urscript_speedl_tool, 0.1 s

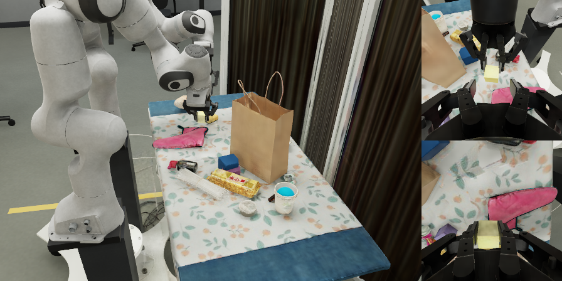R -37 656 1171, 3 93 36, -99 -2 12, 30. L -35 589 1248, -1 77 -64, -100 0 2, 55. Camera 818, 0 55 84, 100 0 0

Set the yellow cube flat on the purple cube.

speedl(in_tool([-0.015, 0.000, -0.013, -0.05, -0.02, -0.19]), a=5) # right
rq_move(255) # right
speedl(in_tool([0.000, 0.000, 0.000, 0.00, 0.00, 0.00]), a=5) # left
rq_move(91) # left
